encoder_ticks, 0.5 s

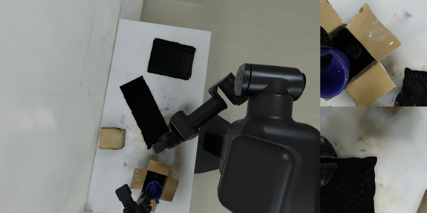R joints 4 -12 45 -102 -24 59 -25, 250 26 22, 35 23 -91, 55 -83 0, 8. L joints -59 64 -75 -115 80 81 1, 280 267 201, -15 -12 -98, -74 -64 19, 9. Camera 266 -73 1148, 2 -10 -99, -99 -15 0
2099,1915,2560,891,1774,2716,1764,8,1375,2775,1197,737,2963,2974,2060,9

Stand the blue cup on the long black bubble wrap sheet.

2108,1893,2517,776,1735,2817,1743,30,1408,2747,1240,797,3204,2959,2307,0
